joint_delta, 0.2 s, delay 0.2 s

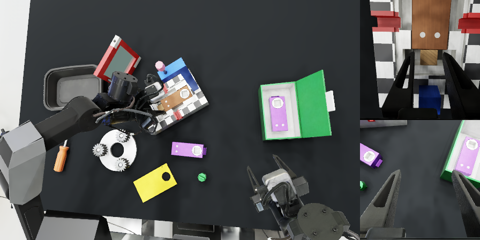R joints 15 46 -21 -14 6 -12, 261 -258 176, 74 35 -58, 43 -90 0, 55. L joints -38 119 -104 30 4 29, 416 30 49, 22 -37 -90, -87 -50 -1, 29. Camera 299 -196 730, 11 22 -97, 2 -97 -22

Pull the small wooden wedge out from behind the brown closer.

R500500500500500500501 L500502501500500500495
